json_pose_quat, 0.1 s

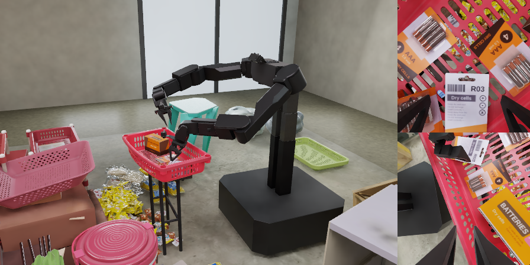R 543 -149 158, -19 45 -87, 93 -20 -30, 23. L 567 44 45, 31 -15 -94, -50 -87 -2, 93. Camera 1013 1695 797, -31 -89 -34, -94 33 0
{"right": {"position": [0.543, -0.149, 0.158], "rotation": [0.246, -0.771, -0.584, -0.065], "gripper": 0.023}, "left": {"position": [0.567, 0.044, 0.045], "rotation": [0.035, 0.951, -0.255, 0.170], "gripper": 0.093}}

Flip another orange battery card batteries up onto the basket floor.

{"right": {"gripper": 0.024}, "left": {"position": [0.566, 0.041, 0.046], "rotation": [0.038, 0.952, -0.255, 0.167], "gripper": 0.094}}
